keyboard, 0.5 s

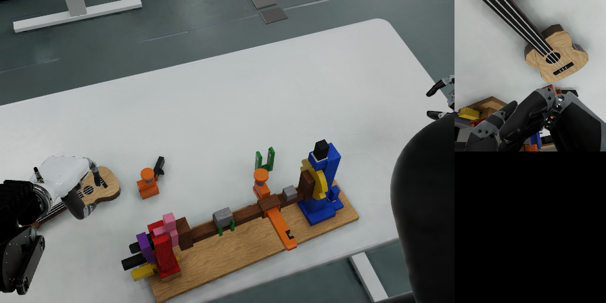R 357 653 567, -98 8 19, 17 -21 96, 32, tips -46 122 179, -51 176 197, -52 124 145, -72 130 134, -91 136 124. L -245 788 462, 56 83 9, 4 -13 99, 35, tips 52 109 185, 55 180 196, 55 125 144, 76 130 135, 96 133 126. Camera 858, 0 82 58, 100 0 0

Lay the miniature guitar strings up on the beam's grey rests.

R> z4 L> a29 f3 w1 k1 q5 l2 z6
